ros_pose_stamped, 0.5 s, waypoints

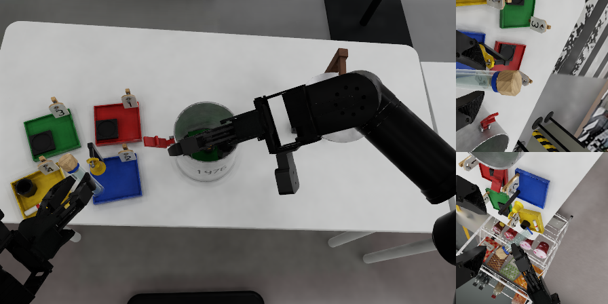R 441 53 274, -7 84 -54, -51 44 74, 45. L 401 256 197, 86 -23 -47, 0 -90 44, 28. Camera 168 21 962, 36 -9 -93, -2 -100 8
right_pose: {position: {x: 0.4409, y: 0.0532, z: 0.2736}, orientation: {x: -0.247, y: 0.842, z: 0.469, w: 0.099}}
right_gripper: {position: 0.0449}
left_pose: {position: {x: 0.4006, y: 0.2559, z: 0.1973}, orientation: {x: 0.849, y: 0.112, z: 0.478, w: 0.197}}
left_gripper: {position: 0.0277}

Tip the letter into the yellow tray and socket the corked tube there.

right_pose: {position: {x: 0.4416, y: 0.0277, z: 0.2641}, orientation: {x: -0.123, y: 0.860, z: 0.487, w: 0.093}}
right_gripper: {position: 0.0459}
left_pose: {position: {x: 0.4024, y: 0.3280, z: 0.1744}, orientation: {x: 0.828, y: 0.095, z: 0.543, w: 0.104}}
left_gripper: {position: 0.0000}
